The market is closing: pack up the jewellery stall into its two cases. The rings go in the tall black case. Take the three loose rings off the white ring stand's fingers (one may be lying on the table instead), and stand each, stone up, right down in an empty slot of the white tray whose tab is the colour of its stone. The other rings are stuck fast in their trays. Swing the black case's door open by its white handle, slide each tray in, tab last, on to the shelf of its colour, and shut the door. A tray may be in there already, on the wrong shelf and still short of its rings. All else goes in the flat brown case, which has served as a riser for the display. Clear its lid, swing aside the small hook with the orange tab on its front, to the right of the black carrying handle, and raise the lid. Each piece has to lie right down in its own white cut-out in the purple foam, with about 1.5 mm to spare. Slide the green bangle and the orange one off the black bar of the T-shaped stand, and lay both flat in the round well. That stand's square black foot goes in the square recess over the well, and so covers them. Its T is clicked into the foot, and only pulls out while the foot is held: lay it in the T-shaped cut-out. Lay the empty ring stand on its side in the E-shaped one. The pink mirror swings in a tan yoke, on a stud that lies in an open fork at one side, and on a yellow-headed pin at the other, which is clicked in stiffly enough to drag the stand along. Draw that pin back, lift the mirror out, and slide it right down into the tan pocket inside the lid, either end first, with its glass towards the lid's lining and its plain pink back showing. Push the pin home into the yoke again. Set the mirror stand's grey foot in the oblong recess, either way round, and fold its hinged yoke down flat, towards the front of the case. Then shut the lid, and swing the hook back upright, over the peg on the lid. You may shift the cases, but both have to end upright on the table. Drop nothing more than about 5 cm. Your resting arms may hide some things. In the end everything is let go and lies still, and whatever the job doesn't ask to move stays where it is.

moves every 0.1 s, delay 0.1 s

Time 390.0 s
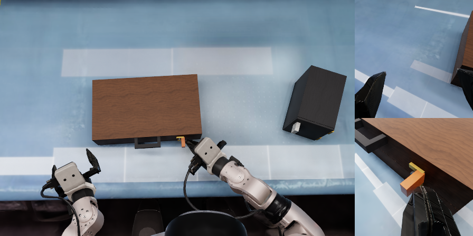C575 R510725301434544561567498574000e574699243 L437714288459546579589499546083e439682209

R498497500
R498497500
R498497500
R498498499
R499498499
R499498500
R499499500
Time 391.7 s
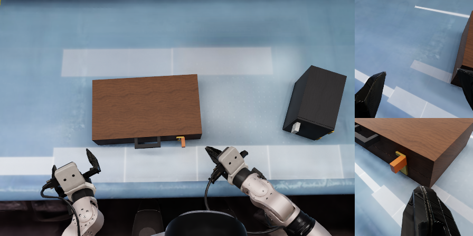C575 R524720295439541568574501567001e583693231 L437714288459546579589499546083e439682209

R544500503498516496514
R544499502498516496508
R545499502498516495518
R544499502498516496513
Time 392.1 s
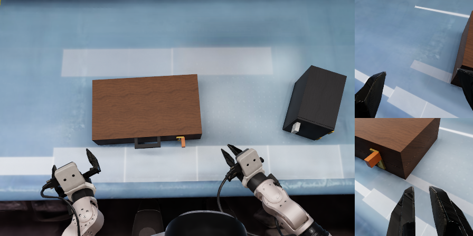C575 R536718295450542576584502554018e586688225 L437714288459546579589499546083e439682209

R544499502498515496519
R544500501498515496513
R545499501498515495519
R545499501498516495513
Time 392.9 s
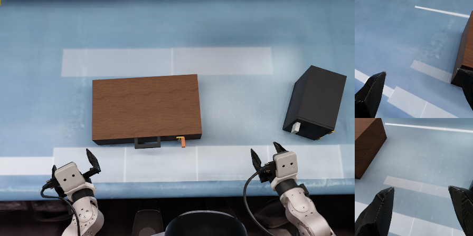C575 R560714295476543587597503525058e589679215 L437714288459546579589499546083e439682209

R535502499497511495500
R531503498497510495500
R528505497496508495500
R525505497496507496500
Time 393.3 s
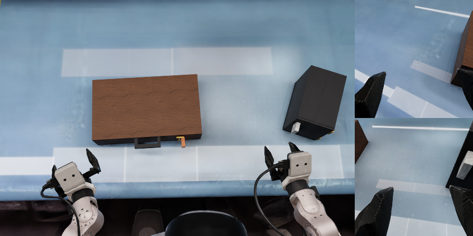C575 R568712296485543589599503515060e589677213 L437714288459546579589499546083e439682209

R523506497496507496500
R521506497496507496500
R520506497496506495500
R521506496496506495500
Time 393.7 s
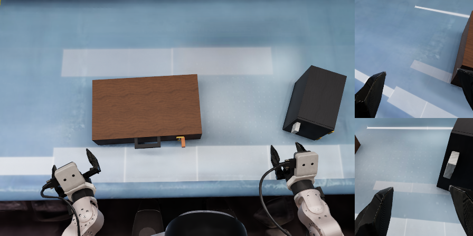C575 R572711296489543590599504511060e589676213 L437714288459546579589499546083e439682209

R520507496496506495500
R517507496496505496500
R514508497496504496500
R513508496496503496500
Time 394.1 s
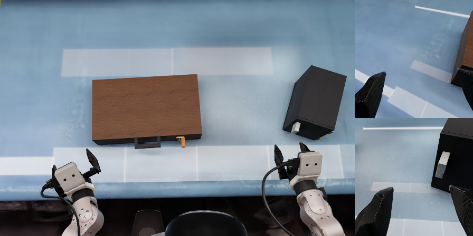C575 R574711296491543590600503508060e589675212 L437714288459546579589499546083e439682209

R512508496496503496500
R512508496496503496500
R512508496496503495500
R510506497496502496500
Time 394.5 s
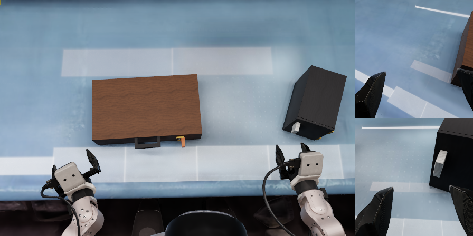C575 R576712295494545589600502506060e589675212 L437714288459546579589499546083e439682209

R506504498498501497500
R503502499
hold
hold
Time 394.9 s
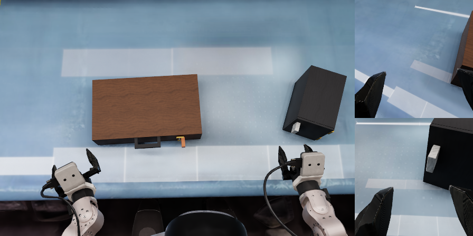C575 R577713295495546588600500505060e589675212 L437714288459546579589499546083e439682209

hold
hold
hold
hold
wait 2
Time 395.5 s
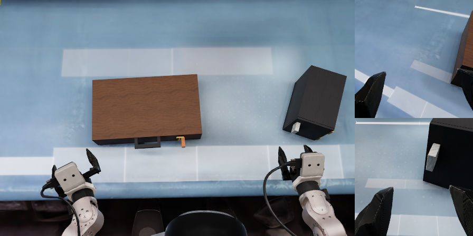C575 R577713295495547588600500505060e589675212 L437714288459546579589499546083e439682209

hold
hold
hold
hold
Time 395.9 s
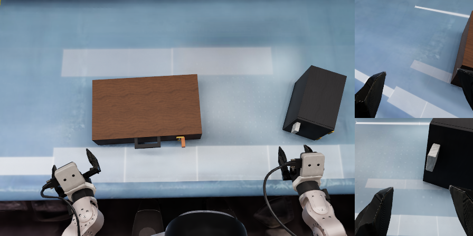C575 R577713295495547588600500505060e589675212 L437714288459546579589499546083e439682209

hold
hold
hold
hold
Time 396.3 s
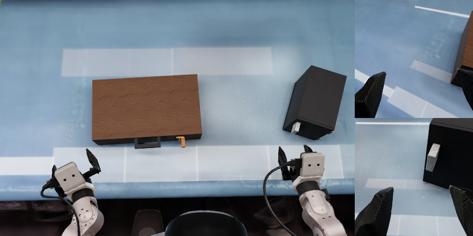C575 R577713295495547588600500505060e589675212 L437714288459546579589499546083e439682209

done
